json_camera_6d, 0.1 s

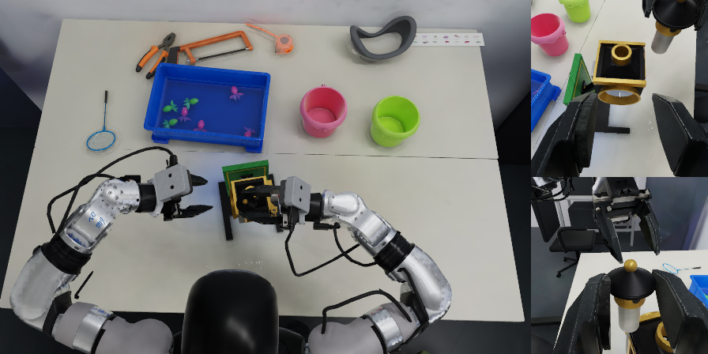R -32 47 790, -99 -3 12, 7 -95 31, 36. L -111 34 816, 80 -1 60, 24 92 -30, 41. Camera 1079, 1 -35 -94
{"right": {"position": [-0.032, 0.047, 0.790], "rotation": [-0.099, -0.320, -0.942, 0.070, -0.947, 0.314], "gripper": 0.036}, "left": {"position": [-0.111, 0.034, 0.816], "rotation": [0.554, -0.381, -0.740, 0.237, 0.924, -0.299], "gripper": 0.041}}

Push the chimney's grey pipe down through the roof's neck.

{"right": {"position": [-0.028, 0.024, 0.796], "rotation": [-0.029, -0.327, -0.945, 0.090, -0.942, 0.323], "gripper": 0.000}, "left": {"position": [-0.111, 0.034, 0.815], "rotation": [0.555, -0.381, -0.740, 0.237, 0.925, -0.298], "gripper": 0.042}}
